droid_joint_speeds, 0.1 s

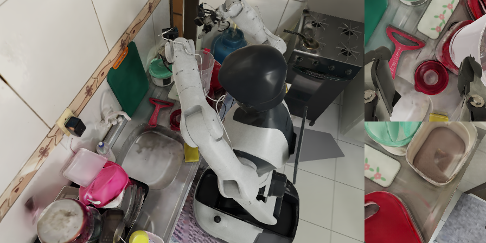R joints -72 -3 106 -72 12 -44 71, 455 -557 287, 70 39 -60, 48 -88 -2, 120. L joints 118 94 -154 -64 -60 -2 -54, 432 -189 413, 32 -53 -79, -85 -52 0, 59. Camera 95 578 1270, 18 -48 -86, -93 -37 1

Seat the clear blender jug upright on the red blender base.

done
